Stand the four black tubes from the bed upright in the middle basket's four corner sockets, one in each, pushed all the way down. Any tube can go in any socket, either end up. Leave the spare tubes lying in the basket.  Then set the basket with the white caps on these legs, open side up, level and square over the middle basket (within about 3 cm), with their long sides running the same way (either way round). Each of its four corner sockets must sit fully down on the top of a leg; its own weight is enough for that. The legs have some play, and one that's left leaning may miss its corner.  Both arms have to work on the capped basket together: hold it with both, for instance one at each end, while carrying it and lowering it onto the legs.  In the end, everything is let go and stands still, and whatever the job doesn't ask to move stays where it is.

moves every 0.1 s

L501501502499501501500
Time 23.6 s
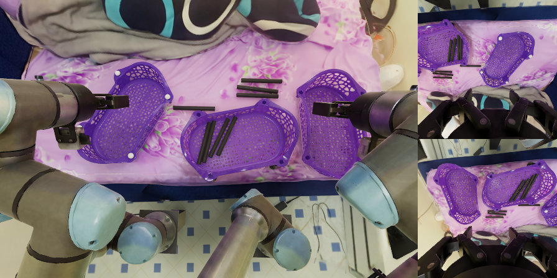C575 R576622301502588547400501504088 L434624307503588548400502503088

L504505508497503503500
L509511518494507507500
L515518528491511511500
L520526536488516515500
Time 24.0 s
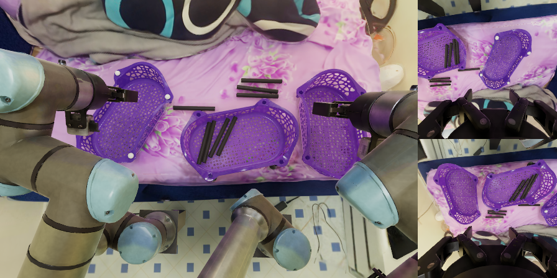C575 R576622301502588547400501504088 L437628315498592540401492513088

L525533541486519517500
L530541545483522519500
L535548548481525520500
L539556548479527521500
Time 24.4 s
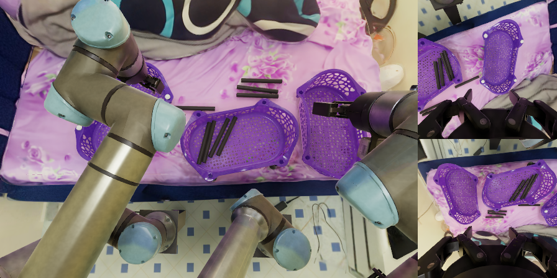C575 R576622301502588547400501504088 L448644331484596522414476544088

L543563547478529522500
L545570543477530522500
L546575539476531522500
L545579533475531521500
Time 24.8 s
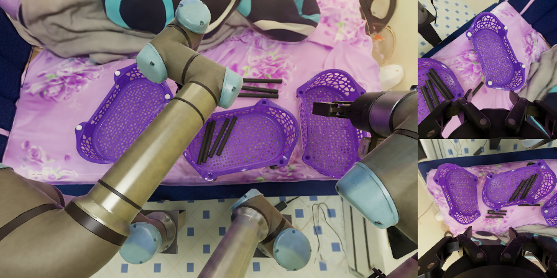C575 R576622301502588547400501504088 L465670347462592503446474580088

L543580528475530520500
L539579521475529518500
L535576515476526516500
L531571510478524515500
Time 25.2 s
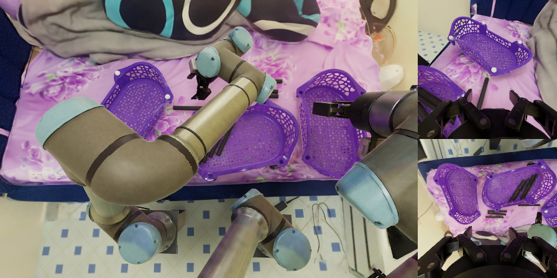C575 R576622301502588547400501504088 L479699354441581494482495598088

L526564506481520513500
L520553503484516511500
L514539501488512508500
L509524500493507505500
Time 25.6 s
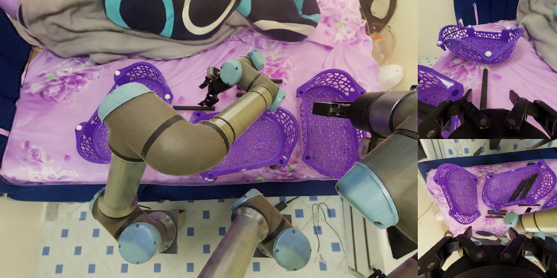C575 R576622301502588547400501504088 L485716355430571492500512599088

L504510500497503502500
L501503500
hold
hold
hold
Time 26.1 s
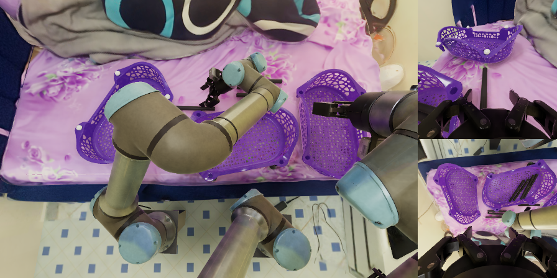C575 R576622301502588547400501504088 L486718355429570492502514599088

L498506499500501500479
L496511499500501500479
L494514499500501500480
L494514499
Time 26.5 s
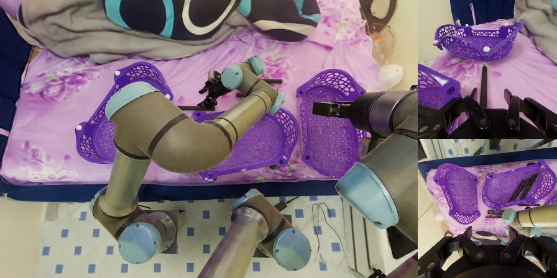C575 R576622301502588547400501504088 L485721355429570492503514599067

L493514498
L494514498
L494514498
L494514499
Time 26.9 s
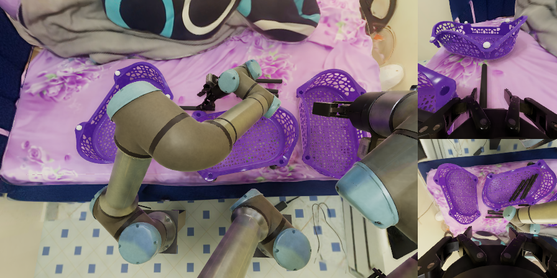C575 R576622301502588547400501504088 L483726354429570492503514599067

L494513499
L494512499
L495509499
L496507499
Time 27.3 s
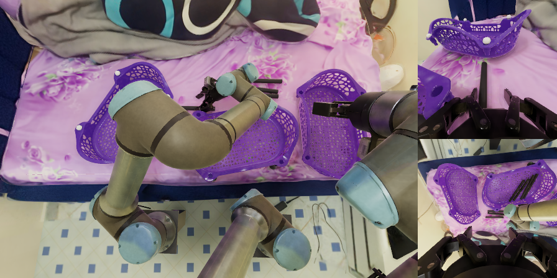C575 R576622301502588547400501504088 L481731354429570492503514599067

L498504500500500500460
L498503500500500500460
L499502500500500500460
L499501500500500500460
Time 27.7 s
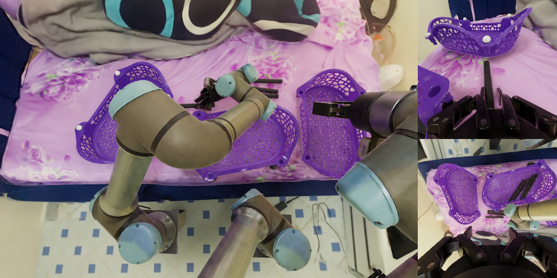C575 R576622301502588547400501504088 L480732353429570492503514599032

L500500500500500500469
L500500500500500500475
L502495500500500500481
L503491500500500500481
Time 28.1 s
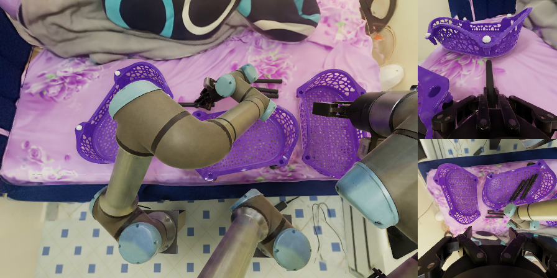C575 R576622301502588547400501504088 L480731353429570492503514599020

L506480497500500500481
L509473495
L511462488500500496490
L511457482499501492490
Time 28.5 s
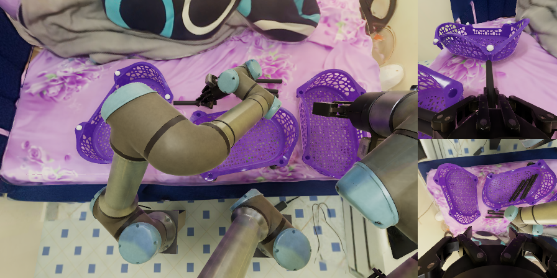C575 R576622301502588547400501504088 L483723352429570492503515599020

L510454476497503485490
L510455475496504482490
L509456474496504479490
L508457473496504479490
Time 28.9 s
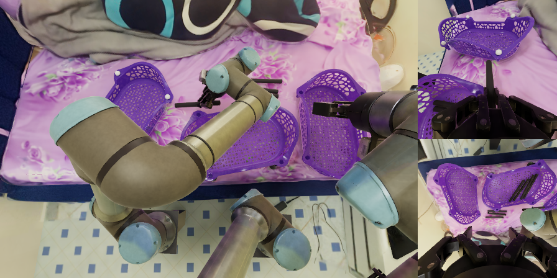C575 R576622301502588547400501504088 L487705341448585491512518598020

L507458471495504479490
L507458471495504479490
L507458470496504479490
L506458470496504479490
